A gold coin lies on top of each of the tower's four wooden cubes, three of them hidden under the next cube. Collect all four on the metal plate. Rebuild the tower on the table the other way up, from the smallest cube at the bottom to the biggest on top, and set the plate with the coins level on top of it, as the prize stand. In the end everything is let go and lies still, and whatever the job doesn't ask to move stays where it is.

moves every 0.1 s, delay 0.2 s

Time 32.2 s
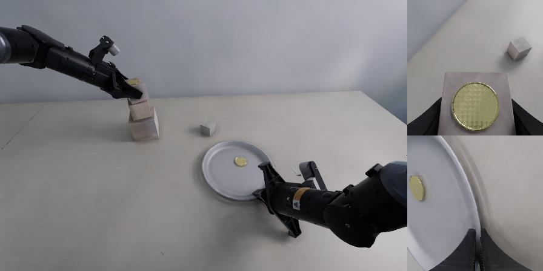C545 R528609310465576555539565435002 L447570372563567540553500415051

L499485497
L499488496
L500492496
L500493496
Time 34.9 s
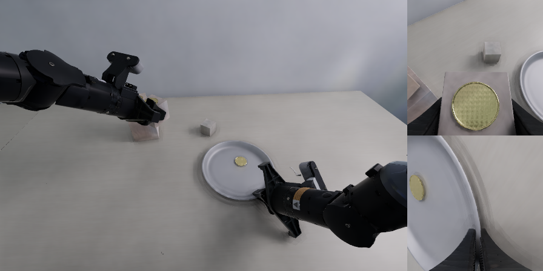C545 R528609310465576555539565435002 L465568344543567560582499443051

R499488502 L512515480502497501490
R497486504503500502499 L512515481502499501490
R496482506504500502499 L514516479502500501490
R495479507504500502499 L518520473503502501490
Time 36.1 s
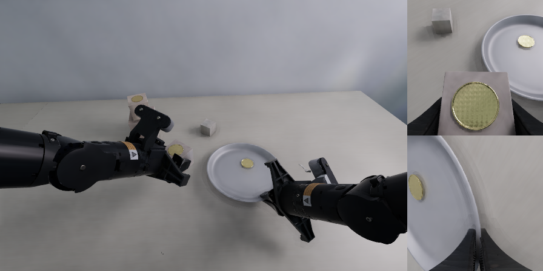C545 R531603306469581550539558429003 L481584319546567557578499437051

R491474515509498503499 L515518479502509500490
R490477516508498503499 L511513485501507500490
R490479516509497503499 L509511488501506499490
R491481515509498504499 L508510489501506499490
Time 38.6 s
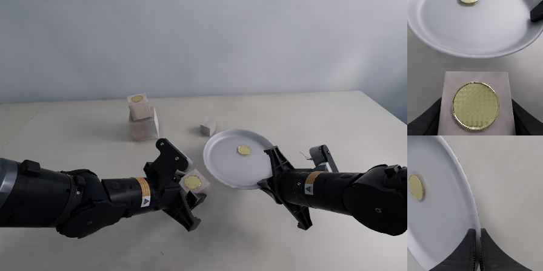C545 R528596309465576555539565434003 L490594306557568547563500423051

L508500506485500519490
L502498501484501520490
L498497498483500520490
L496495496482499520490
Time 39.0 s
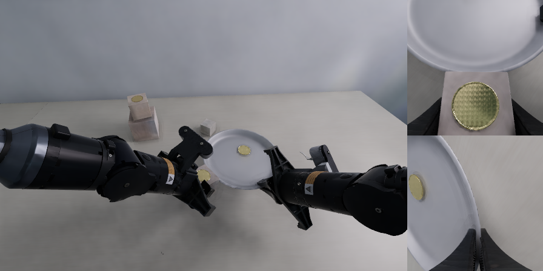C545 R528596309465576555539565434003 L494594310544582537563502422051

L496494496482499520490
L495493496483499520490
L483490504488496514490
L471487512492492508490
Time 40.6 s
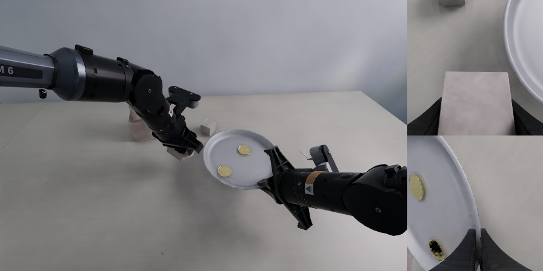C545 R528596309466576555538565434003 L481588334521593531579503439051

L507491535509496493490
L510491535509497492490
L514492537510498491490
L518492543513497490490
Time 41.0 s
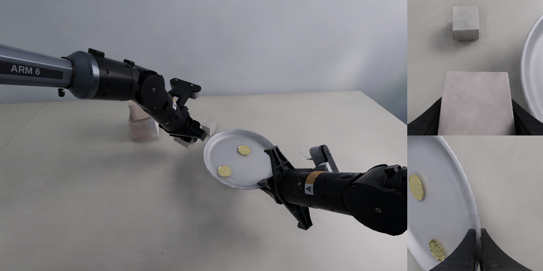C545 R528596309466576555538565434003 L484588347527587542581503442051

L513491533510498492490
L515493533510498492490
L515495534510498492490
L516496535510498491490
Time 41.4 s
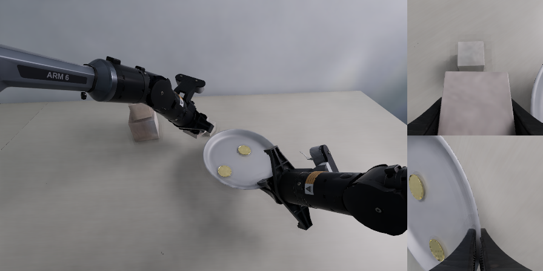C545 R528596309466576555538565434003 L490589356533580550582503443051

L514496531509498492490
L509493523507498494490
L506495518505498495490
L504497516504498496490
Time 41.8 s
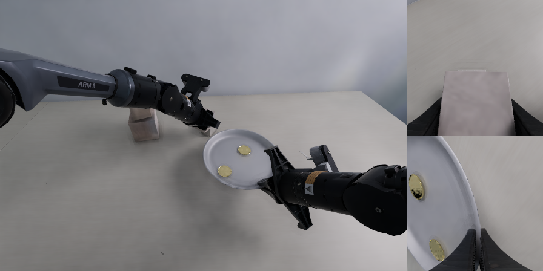C545 R528596309466576555538565434003 L495591364538573557582502443051

L504498515504498496490
L503498514503498497490
L503496513503498497490
L503495512503498497490
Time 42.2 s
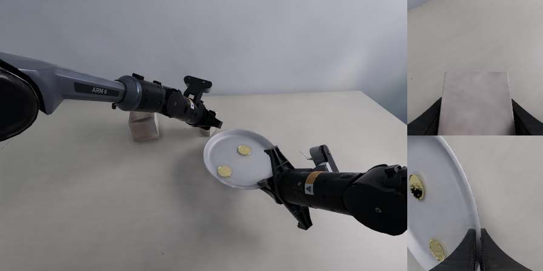C545 R528596309466576555538565434003 L497594368539570560583502444051

L503495512504499497490
L503496512504499497490
L502495509503499498490
L500495507
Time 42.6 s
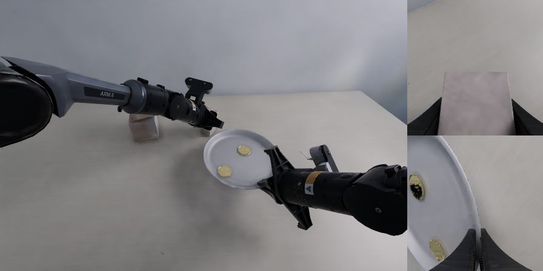C545 R528596309466576555538565434003 L498595370540568561583501445051

L499495505
L499495504
L499495504
L499495504
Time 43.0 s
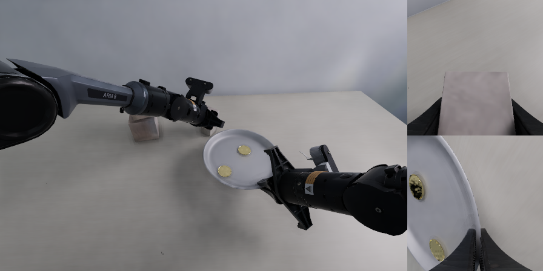C545 R528596309466576555538565434003 L499595371540567562584501445051

L499495504
L498495503
L498496502
L498498501
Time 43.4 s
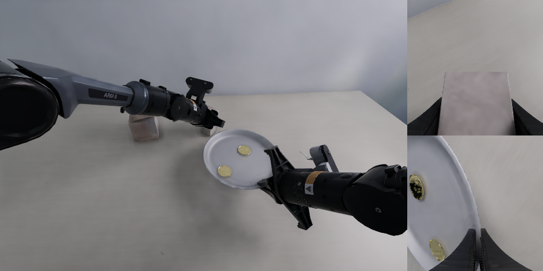C545 R528596309466576555538565434003 L499595371540567563584501445051

L499498501
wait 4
L500502500
L500504500
L500504500
L500504500
L500504500500500500523
L500504500500500500523
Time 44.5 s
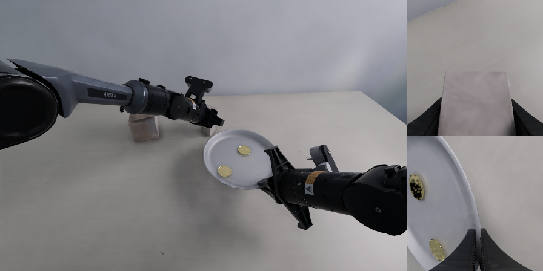C545 R528596309466576555538565434003 L498595372540566563584501446051

L500504500500500499519
L500504500
L500504499
L499505499
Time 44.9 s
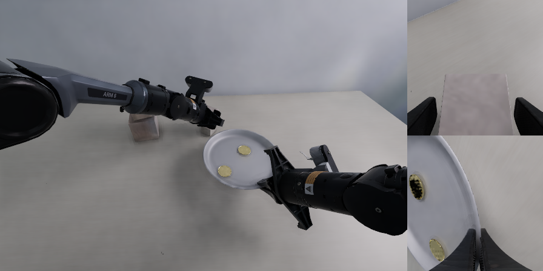C545 R528596309466576555538565434003 L499594372541566563584501445073

L499506498
L499506498
L499505498
L499503499
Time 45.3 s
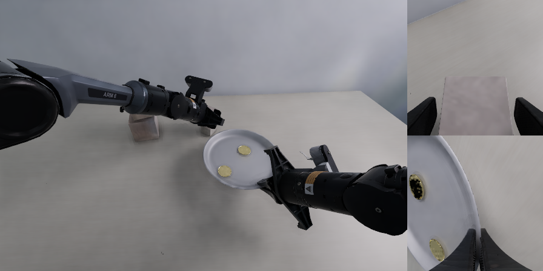C545 R528596309466576555538565434003 L499594372541565564584501445073

hold
hold
hold
L495492492
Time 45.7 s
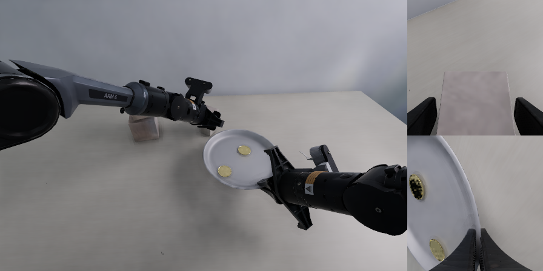C545 R528596309466576555538565434003 L498595372541566563584500445073

L490484484
L480470473499499500500
L474457469499497499500
L467458475495491498500
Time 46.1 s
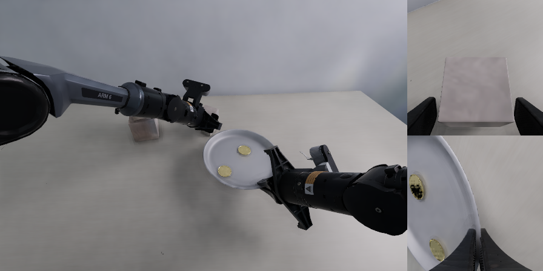C545 R528596309466576555538565434003 L495594367540568562584500445073

L463466482491487499500
L472482489491489500500
L471486491491487502505
L469486490490485502505
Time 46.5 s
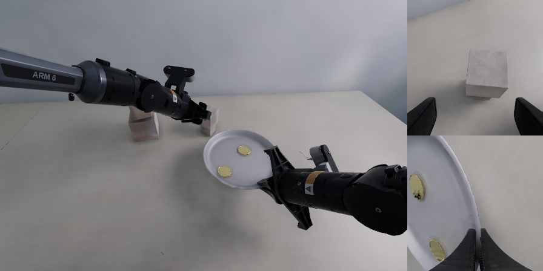C545 R528596309466576555538565434003 L487582361536569563589495454073

L464483490489481502500
L461480491491479503500
L462477492493477503500
L463476493495476503500
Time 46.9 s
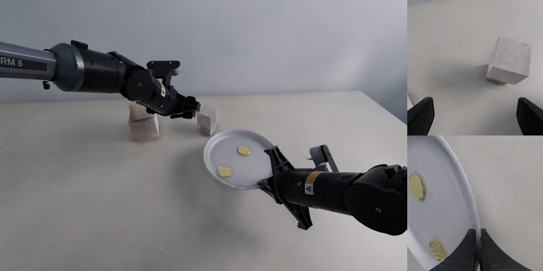C545 R528596309466576555538565434003 L477579358525577559595492471077

L464476495497476503505
L465477496499476504505
L467481499501476504500
L468484502502476504500
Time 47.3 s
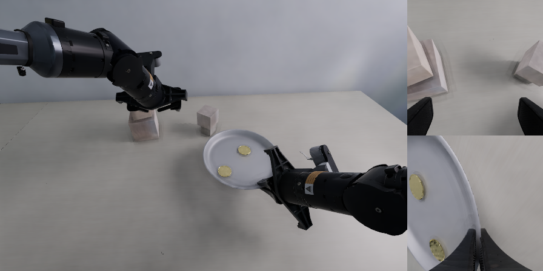C545 R528596309466576555538565434003 L466573356507581558600494496081

L478487503502483503500
L482490506503486503500
L485495508503487504500
L485498509503487504500
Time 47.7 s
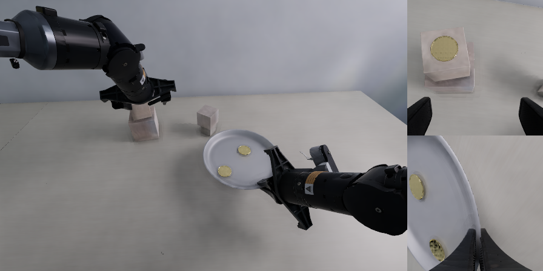C545 R528596309466576555538565434003 L456570357491581558598497520082

L486499508502489504500
L488498506502491503500
L489497506503492503500
L490497506503492503500
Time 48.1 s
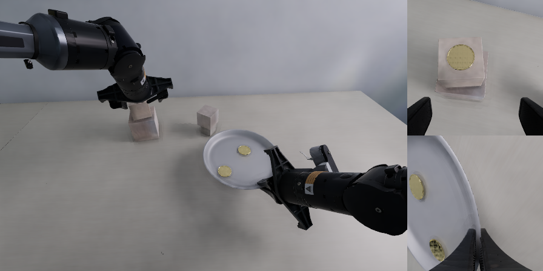C545 R528596309466576555538565434003 L453571359483579558595498531082

L490498507503492503500
L490497507502492503500
L491497504502494503500
L494496502501496503500
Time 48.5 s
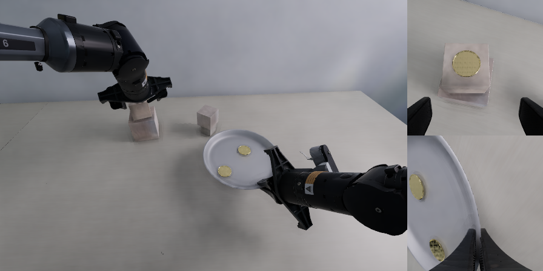C545 R528596309466576555538565434003 L452571361479578559593498537082

L495495502501498503500
L495495501501498503500
L496495501501499503500
L496495501501499503500
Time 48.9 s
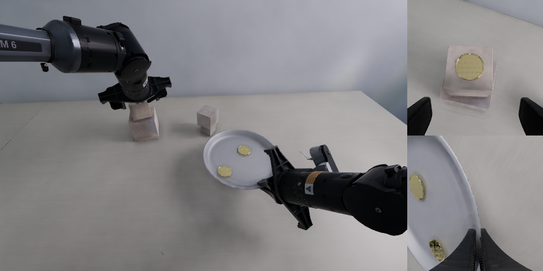C545 R528596309466576555538565434003 L451572361477577559592498539082

L497496501
L498497500
hold
hold
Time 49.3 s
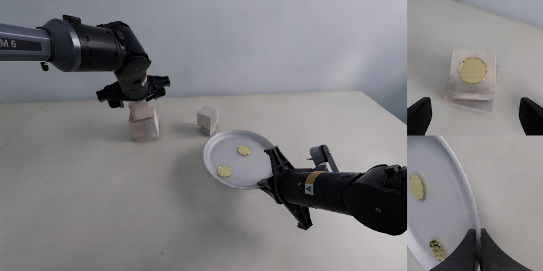C545 R528596309466576555538565434003 L450571362474576559592500540082

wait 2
L497507506
L494515511500502500500
L492524519500503500500
L490528524500504499500
L493523519500504499500
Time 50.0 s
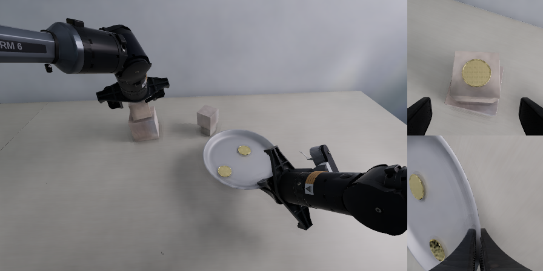C545 R528596309466576555538565434003 L448574364473576559592501540082

L495519517501503499500
L497515516501503500500
L498513515
L499509512
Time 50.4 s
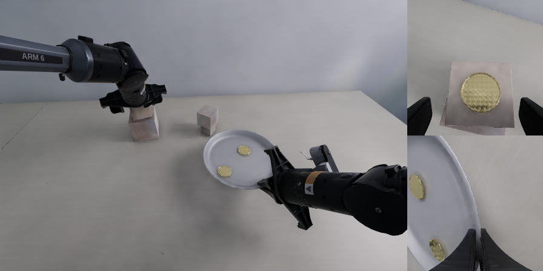C545 R528596309466576555538565434003 L445581369474577559592501539082

L500505508
L501501506501502499460
L502500504501502499460
L502500503501502499460
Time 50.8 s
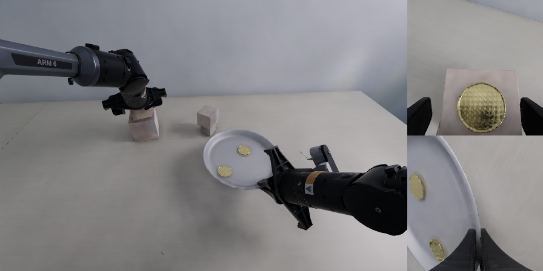C545 R528596309466576555538565434003 L444584371474577559592502538075

L502500503501502499460
L502500503501502499460
L502500502501501499460
L501495501
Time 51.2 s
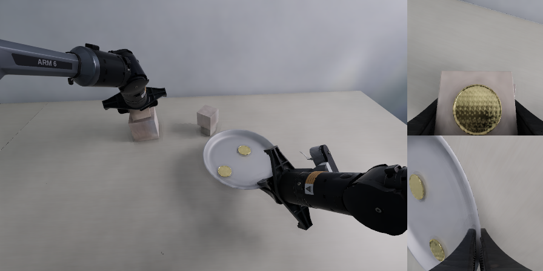C545 R528596309466576555538565434003 L444584372475576559593501538055

L501489499
L501485498
L501481498
L500482498
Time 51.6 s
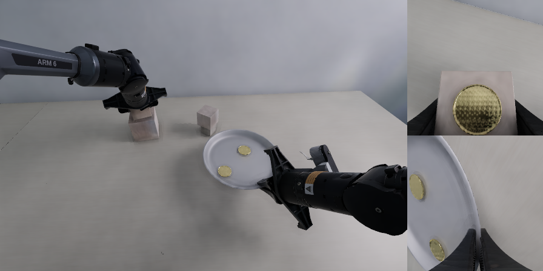C545 R528596309466576555538565434003 L444584372476576560593501536055

L500485498
L500489498
L500491497
L500491498
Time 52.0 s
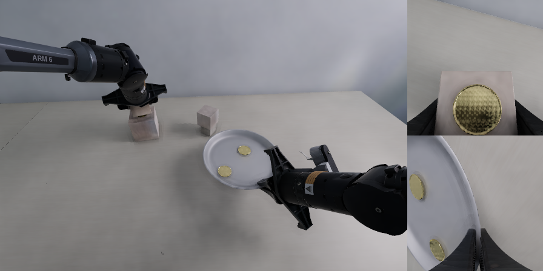C545 R528596309466576555538565434003 L445581373476576560593501535055

L500492498
L501495499
hold
hold
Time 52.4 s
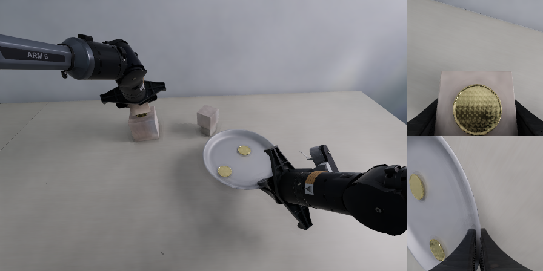C545 R528596309466576555538565434003 L444579372476576560593500537055

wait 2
L504501495500505500490
L507501490500509500490
L513502480500516501490
L521503475500521500490
